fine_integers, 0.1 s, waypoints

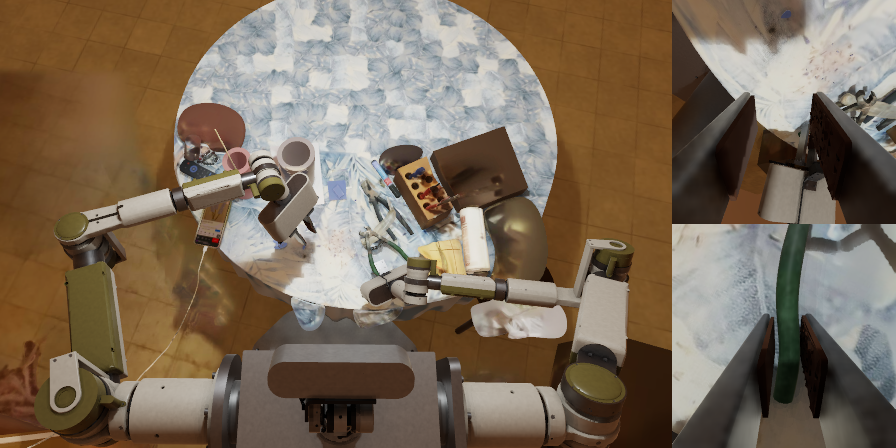R 343 -115 21, 38 19 -90, 43 -90 0, 15. L 413 80 166, -21 -27 -94, 81 -59 -1, 33. Camera 20 10 1358, 33 0 -94, 1 -100 1
34252,-11454,2084,-28971,-6590,-6494,1501,41286,7973,16599,26350,13382,-4707,3268

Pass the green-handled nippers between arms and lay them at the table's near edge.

34252,-11474,3004,-28921,-6749,-6497,0,41286,7973,16599,26391,13432,-4565,3232
